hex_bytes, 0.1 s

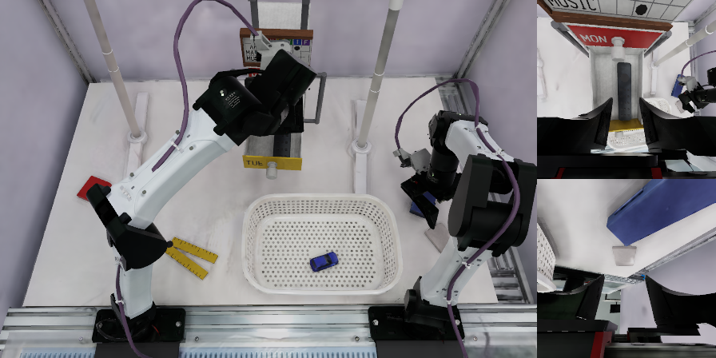R 398 865 412, 11 97 -20, 88 0 48, 80. L 10 619 507, 14 64 75, 99 -13 -8, 50. Camera 944, -2 86 51, 100 2 0

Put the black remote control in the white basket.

80080080080080080018A7D17EB82B81E8308286F6
